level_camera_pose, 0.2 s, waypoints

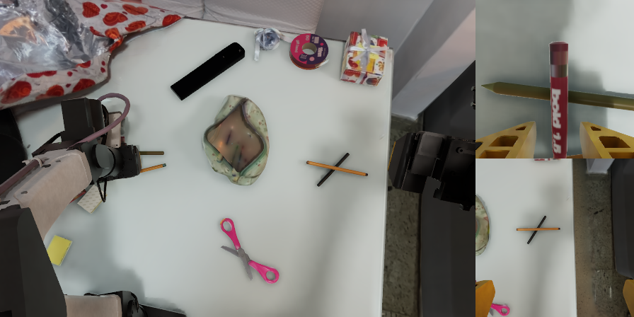R 252 378 136, 11 86 50, 98 0 -20, 94. L -247 684 252, -3 94 33, 99 -1 14, 30. Camera 701, 0 93 36, 100 0 0
R563595284511586550598500480094 L438671313497594533599499514030

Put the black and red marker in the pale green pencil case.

L437671313496594533599500514029
